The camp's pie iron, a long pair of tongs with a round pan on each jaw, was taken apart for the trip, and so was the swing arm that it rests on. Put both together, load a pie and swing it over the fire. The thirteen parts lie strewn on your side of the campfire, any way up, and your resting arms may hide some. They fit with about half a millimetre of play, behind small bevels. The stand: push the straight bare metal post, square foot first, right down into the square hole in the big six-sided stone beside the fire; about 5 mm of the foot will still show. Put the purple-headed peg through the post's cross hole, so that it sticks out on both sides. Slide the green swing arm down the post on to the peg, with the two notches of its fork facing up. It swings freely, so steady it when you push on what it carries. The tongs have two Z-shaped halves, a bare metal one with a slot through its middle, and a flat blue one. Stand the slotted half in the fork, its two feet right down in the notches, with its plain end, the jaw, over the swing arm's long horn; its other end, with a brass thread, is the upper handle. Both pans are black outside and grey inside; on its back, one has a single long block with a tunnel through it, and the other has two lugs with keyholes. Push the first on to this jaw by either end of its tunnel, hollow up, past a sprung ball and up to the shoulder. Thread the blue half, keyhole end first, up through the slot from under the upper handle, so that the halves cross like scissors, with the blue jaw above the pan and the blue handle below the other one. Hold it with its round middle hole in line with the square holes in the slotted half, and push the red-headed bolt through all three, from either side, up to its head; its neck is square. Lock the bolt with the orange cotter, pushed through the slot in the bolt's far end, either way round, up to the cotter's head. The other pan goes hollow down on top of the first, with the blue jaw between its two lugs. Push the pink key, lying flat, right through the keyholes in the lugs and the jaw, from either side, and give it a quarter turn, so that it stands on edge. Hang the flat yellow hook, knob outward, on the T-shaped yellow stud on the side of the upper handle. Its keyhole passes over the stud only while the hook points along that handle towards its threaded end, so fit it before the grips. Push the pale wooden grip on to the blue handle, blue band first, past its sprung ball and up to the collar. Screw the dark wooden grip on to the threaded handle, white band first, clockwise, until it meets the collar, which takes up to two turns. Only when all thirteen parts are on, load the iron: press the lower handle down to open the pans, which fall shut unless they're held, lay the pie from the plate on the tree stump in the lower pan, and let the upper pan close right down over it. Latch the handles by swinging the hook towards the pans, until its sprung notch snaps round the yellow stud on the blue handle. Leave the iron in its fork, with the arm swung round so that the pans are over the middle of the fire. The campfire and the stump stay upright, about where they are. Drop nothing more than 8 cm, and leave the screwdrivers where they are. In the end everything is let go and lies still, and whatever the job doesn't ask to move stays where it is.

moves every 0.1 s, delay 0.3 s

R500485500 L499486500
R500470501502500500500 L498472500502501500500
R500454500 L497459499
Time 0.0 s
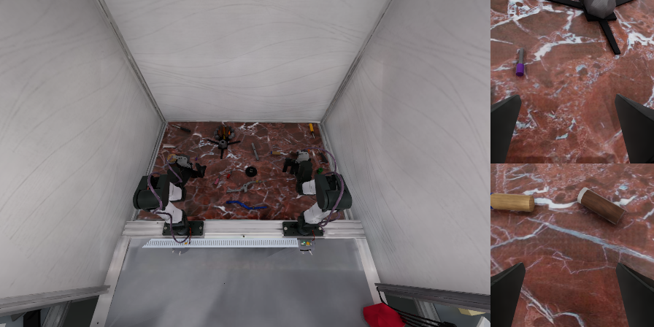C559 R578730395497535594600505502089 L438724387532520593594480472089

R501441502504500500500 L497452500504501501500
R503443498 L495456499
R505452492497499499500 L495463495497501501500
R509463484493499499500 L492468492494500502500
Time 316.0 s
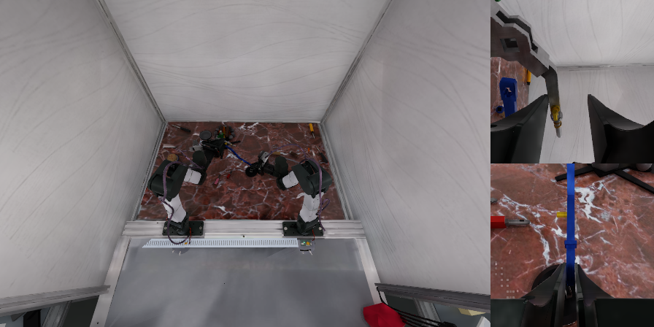C559 R514725388415517551551496586008 L476694409535495593495400497036

L501513502497500501500
L501513502497500501500
L501513502497500501500
L501511502497500500500
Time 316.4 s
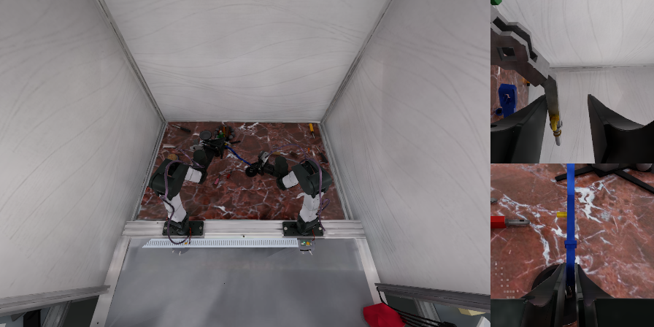C559 R514725388415517551551496586008 L476694410535495593495400496036

L501507501
L500503501
hold
hold
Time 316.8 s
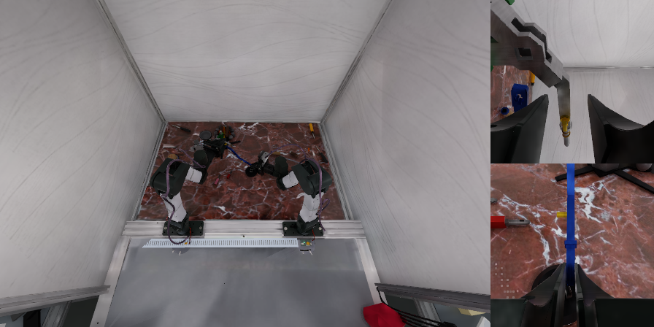C559 R514725388415517551551496586008 L477697410535497594496400499036

hold
hold
hold
L500499500500500500464
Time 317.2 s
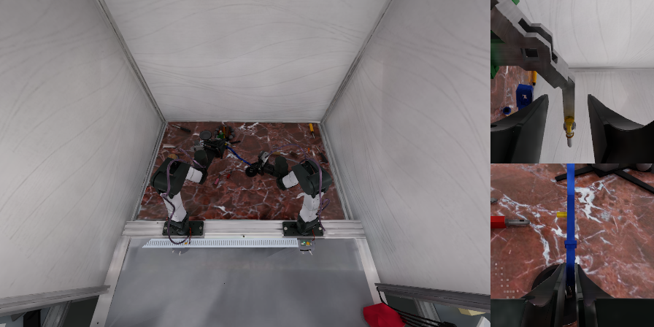C559 R514725388415517551551496586008 L477698410535498594496400499036

L500499500500500500464
L500499500500500500478
L500500499500500500490
L500500499500500500490
L500500499500500500490
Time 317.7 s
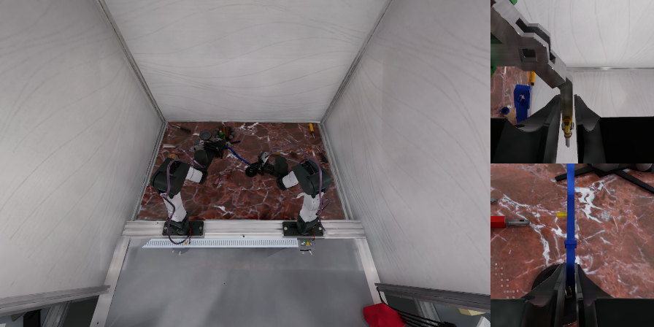C559 R514725388415517551551496586008 L477698411535498594495400499010

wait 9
R497501502
R495500504499499501493
R493499505
R491498507
R490497509499499502493
R489498510
R492501509
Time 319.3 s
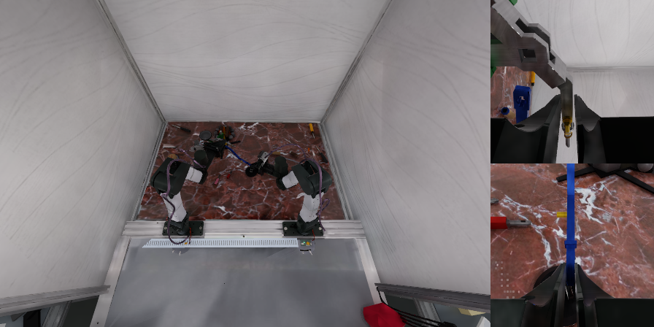C559 R513725388415517550550496586008 L477698411535498594495400499010

R495504507
R497508504497500500493
R497508503497500500493
R497508504497500500493
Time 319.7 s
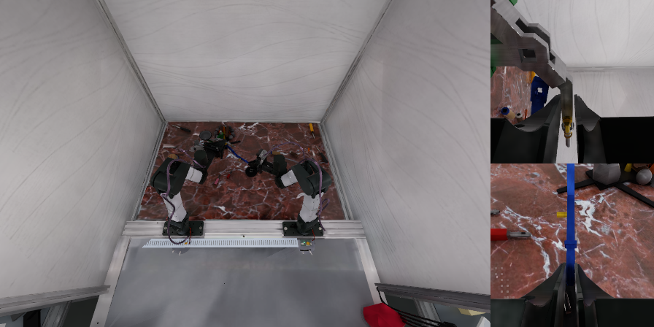C559 R511722390414515549549495587008 L477698411535498594495400499010

R497508504497500500493
R498507503
R499505501
R500502500
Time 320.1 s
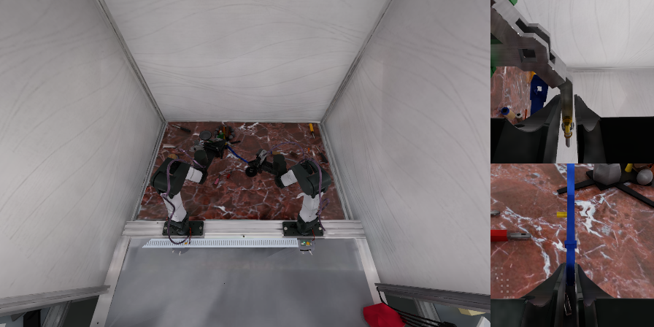C559 R511723390414515549549496587008 L477698411535497594495400499010

hold
hold
hold
R498499503
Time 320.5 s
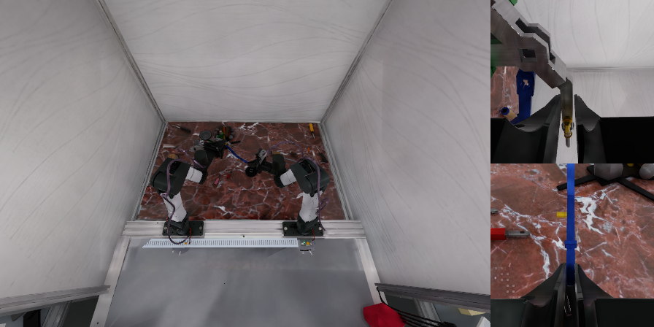C559 R510724391414516549549498587008 L477698411535497594495400499010

R496498504500499500493
R496498504
R495498504499499499493
R494499503
R495498502
R500500500500500500493
R500500500
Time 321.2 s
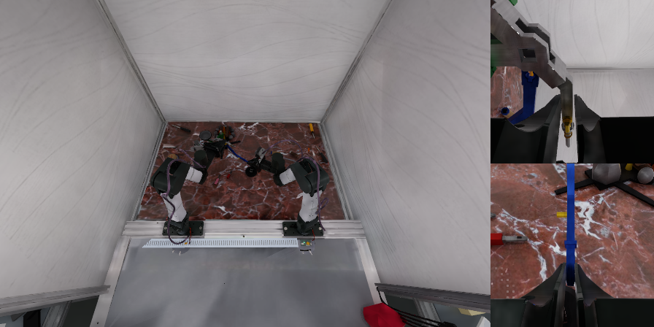C559 R509723392414516549549498587008 L476698411535497594495400499010

hold
hold
hold
R500497500
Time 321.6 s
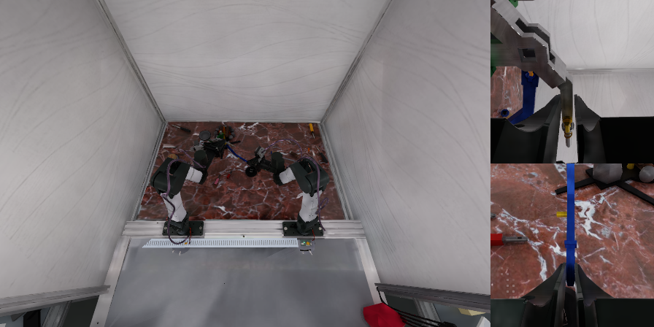C559 R509724392414517548549499587008 L476698411534497594495400499010

R500497500
R500497500
R500498500
R500498500
R498495500
R497493500503500499493
R496490500504500499493
R494488500505500499493
R494487500505500499493
R500500500500500500493
